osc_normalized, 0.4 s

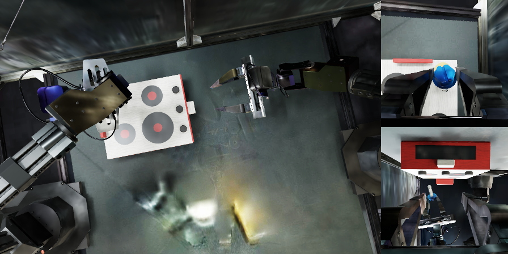R 239 -37 118, -1 93 -36, -100 -1 -1, 50. L 285 255 154, 15 46 -87, 98 0 17, 30. Camera 131 54 767, 7 -2 -100, -19 -98 0

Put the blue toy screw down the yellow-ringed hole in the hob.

[0.000, 0.000, 0.000, 0.000, 0.000, 0.000, -0.56, 0.034, -0.021, -0.036, 0.430, 0.080, -0.101, 1.00]
